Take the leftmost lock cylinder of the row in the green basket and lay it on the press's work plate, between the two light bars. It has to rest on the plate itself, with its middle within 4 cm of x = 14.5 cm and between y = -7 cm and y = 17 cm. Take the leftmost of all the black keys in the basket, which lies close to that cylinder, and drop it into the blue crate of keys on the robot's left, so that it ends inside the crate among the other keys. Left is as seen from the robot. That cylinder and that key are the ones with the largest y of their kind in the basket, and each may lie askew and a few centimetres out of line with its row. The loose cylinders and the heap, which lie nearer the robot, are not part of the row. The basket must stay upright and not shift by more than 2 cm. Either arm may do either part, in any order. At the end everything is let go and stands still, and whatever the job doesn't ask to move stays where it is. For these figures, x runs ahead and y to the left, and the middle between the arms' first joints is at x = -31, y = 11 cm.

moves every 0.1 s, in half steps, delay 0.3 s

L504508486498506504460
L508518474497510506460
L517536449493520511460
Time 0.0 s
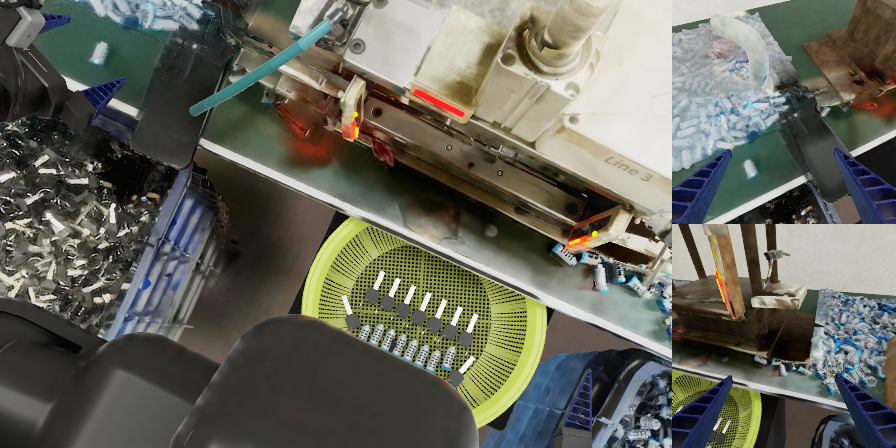C580 R582722245517526595598499482104e543661130 L426726343560559554567500426104e378695242

L522548430491528517460
L527560411489536520468
L530566400486540524483
L534566399486542524500
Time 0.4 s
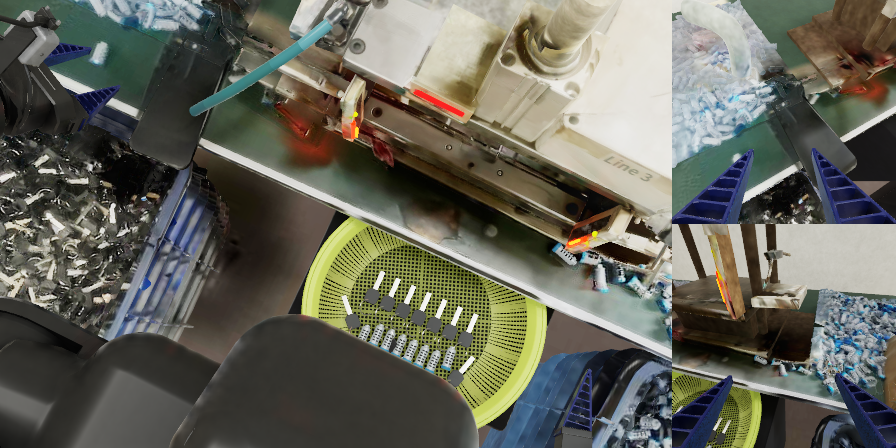C580 R582722245517526595598499482104e543661130 L428731336561564546559502420051e377694240

L538562402489544525500
L550552411493544525500
L563544417499546522500
L576532428502548520500
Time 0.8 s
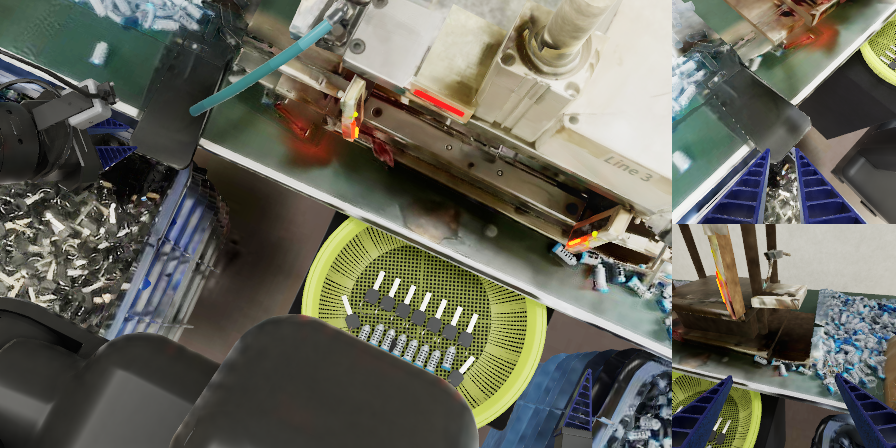C580 R582722245517526595598499482104e543661130 L434743316559578523534502406027e376691239

L584526433505548520500e500500564
L589520439508550518500e512508581
L590520436507550517500
L588520437507550519500
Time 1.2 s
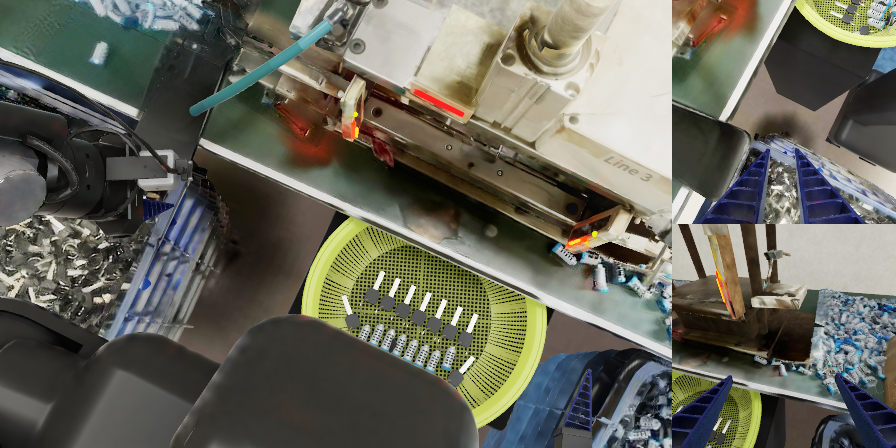C580 R582722245517526595598499482104e543661130 L449753299547588504498506400027e377692248

L588520437507550519500
L589520439507550517500
L588520440507550517500
L586522441507550519500e625534585
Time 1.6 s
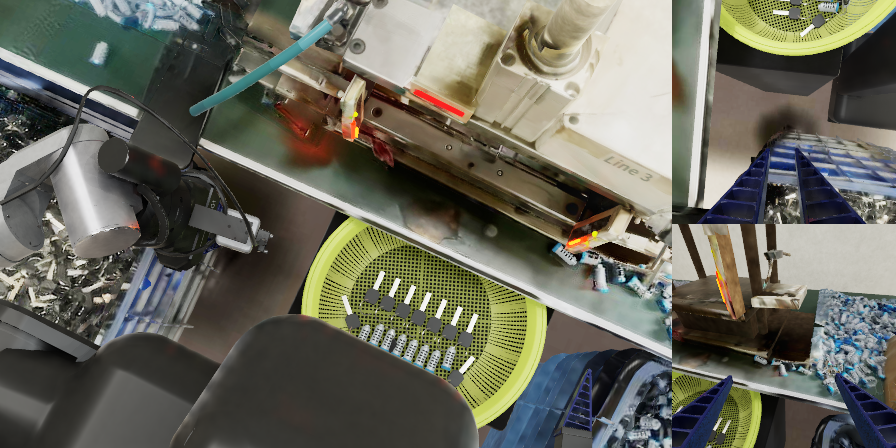C580 R582722245517526595598499482104e543661130 L463757289535594495467508406027e384697262

L586522441508550521500e637520580
L578530448509548520500
L576536451510546517500
L565552460511542515500e616496528
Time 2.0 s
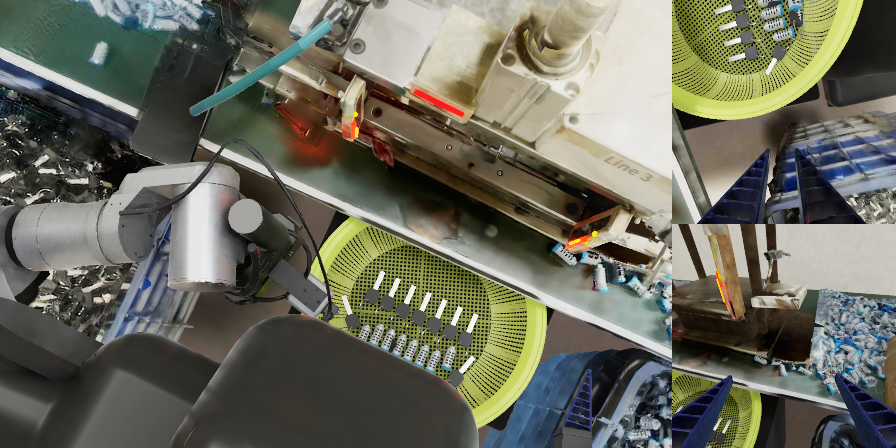C580 R582722245517526595598499482104e543661130 L483762275517598490432504427027e410706279

L561562465512540514500e604486523
L545566478513534511500
L538564482511530507500
L523550491508520507500
